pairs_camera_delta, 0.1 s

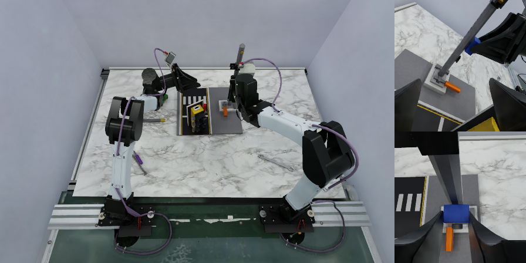R 160 -181 872, -3 -64 77, 100 0 3, 28. L -5 -214 881, 96 -29 1, 14 43 -89, 85. Camera 840, 0 -49 -87

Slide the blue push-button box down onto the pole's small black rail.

R: position x=-1 y=+6 z=+5 rotation rx=-3.3 ry=+0.7 rz=-0.4 grip=-28 | L: position x=+0 y=+0 z=+0 rotation rx=+0.0 ry=+0.0 rz=+0.1 grip=+1
